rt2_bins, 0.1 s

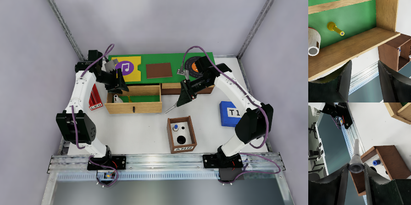R 229 -73 240, -17 85 -50, 60 -32 -74, 27. L 319 202 226, 27 -57 -77, -11 -82 57, 45. Camera -178 35 956, 50 1 -87, -1 -100 -2

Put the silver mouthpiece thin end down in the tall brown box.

0 127 126 128 120 119 137 255 132 136 126 143 126 128 129
